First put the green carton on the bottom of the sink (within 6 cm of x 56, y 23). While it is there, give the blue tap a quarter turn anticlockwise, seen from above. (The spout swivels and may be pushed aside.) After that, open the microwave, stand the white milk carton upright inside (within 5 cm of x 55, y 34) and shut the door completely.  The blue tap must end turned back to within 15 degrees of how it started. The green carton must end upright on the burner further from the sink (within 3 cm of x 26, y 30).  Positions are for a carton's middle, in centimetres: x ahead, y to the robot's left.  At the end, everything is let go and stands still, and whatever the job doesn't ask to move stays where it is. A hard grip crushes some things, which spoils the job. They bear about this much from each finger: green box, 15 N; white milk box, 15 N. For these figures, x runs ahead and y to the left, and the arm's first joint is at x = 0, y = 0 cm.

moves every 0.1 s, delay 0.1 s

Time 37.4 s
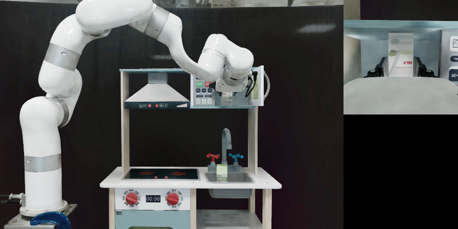C502 R554486541503529595600500497045e450439466

hold
R499499488
R499499476
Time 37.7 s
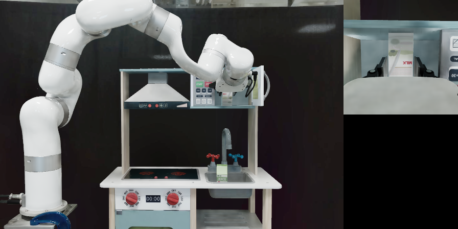C502 R554486541503529596600500497045e450439466

R502499461
R500499454
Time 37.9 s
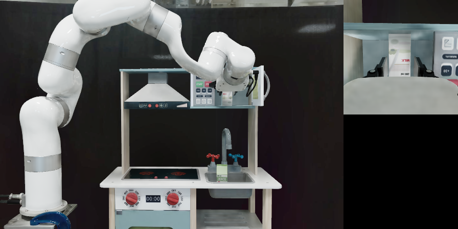C502 R553486535503529596600500497045e449439465

R501499443500501500493
R501498437500501500493
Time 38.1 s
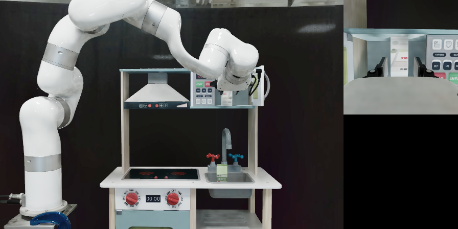C502 R552485522502529596600500498043e449438461

R505498433500502500487
R507498434500502500487
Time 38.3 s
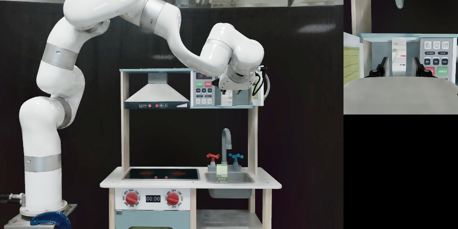C502 R553485511502529596600500498038e449439459

R526499445501505500487
R544498456502508499487
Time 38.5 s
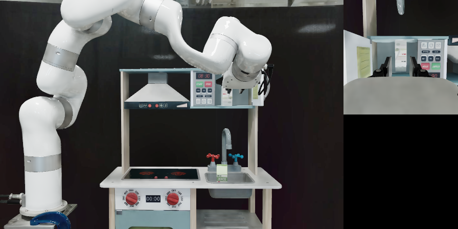C502 R557484495506528596600501494027e453442454

R555499475502509499487
R563498485501510499487
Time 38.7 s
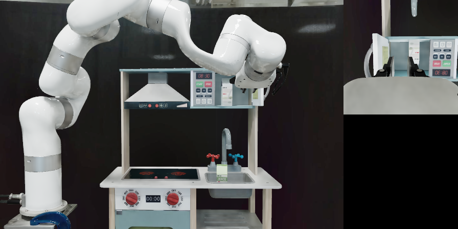C502 R565484490510527596599501489021e457446452

R556498505501507499489
R550499519500506499491
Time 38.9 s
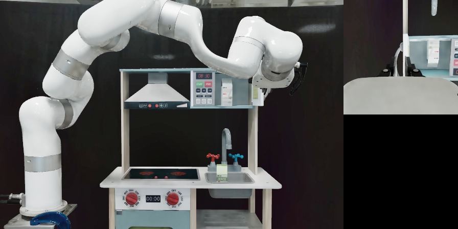C502 R581485488519526595598501480010e466454451

R527498529500501499493
R506498531500498498495
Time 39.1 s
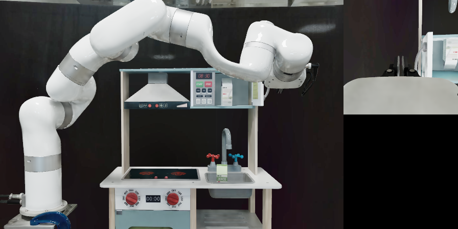C502 R588485494520526594598501479001e470458452

R501498517
R499499506
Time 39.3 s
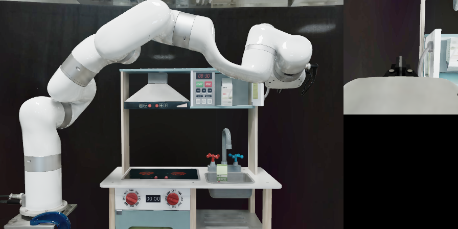C502 R588484499520526594598500480000e470459453

hold
hold
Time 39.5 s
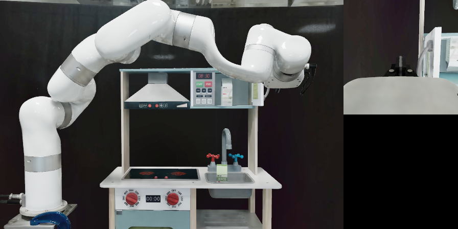C502 R588484499520526594598500479000e470459453

hold
R490500502500496500500
R479500504500492500500
R472499507500489500500
